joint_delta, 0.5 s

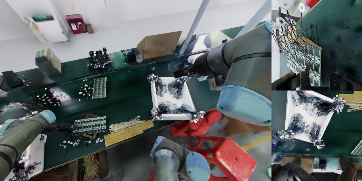R joints 44 -128 110 -96 -70 -42, 372 -314 431, 50 -4 -86, 0 100 -4, 88. L joints 110 -63 109 -102 -132 46, 426 359 41, -16 -76 -63, 13 61 -78, 36. Camera 151 -2 779, 49 -18 -85, -33 -94 0

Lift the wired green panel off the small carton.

L496499505493497496500
